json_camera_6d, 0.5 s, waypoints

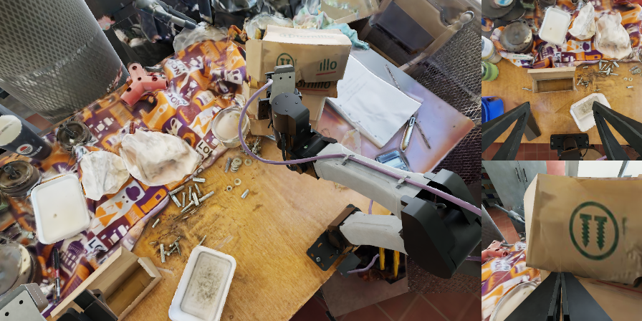R 80 -196 668, -14 -83 54, 99 -14 4, 0. L -274 257 426, -30 -2 95, 73 -65 22, 90. Camera 794, 0 -35 -94
{"right": {"position": [0.080, -0.196, 0.668], "rotation": [-0.038, -0.545, -0.838, 0.990, -0.136, 0.044], "gripper": 0.000}, "left": {"position": [-0.274, 0.257, 0.426], "rotation": [-0.612, -0.763, -0.205, 0.731, -0.646, 0.220], "gripper": 0.090}}

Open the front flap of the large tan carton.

{"right": {"position": [0.076, -0.247, 0.584], "rotation": [-0.068, -0.659, -0.749, 0.988, -0.148, 0.041], "gripper": 0.000}, "left": {"position": [-0.274, 0.257, 0.426], "rotation": [-0.612, -0.763, -0.205, 0.731, -0.646, 0.220], "gripper": 0.090}}
